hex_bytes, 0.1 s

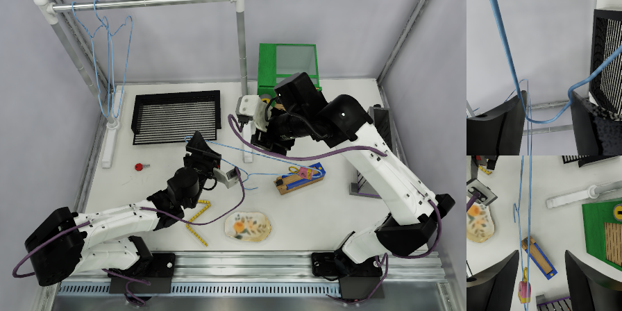R 60 643 418, -57 74 35, 24 -25 94, 51. L -128 740 476, 30 10 95, -10 99 -8, 51. Camera 980, -4 87 50, 100 4 0

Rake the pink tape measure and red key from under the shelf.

8008008008008008006D0800800800800800800E12
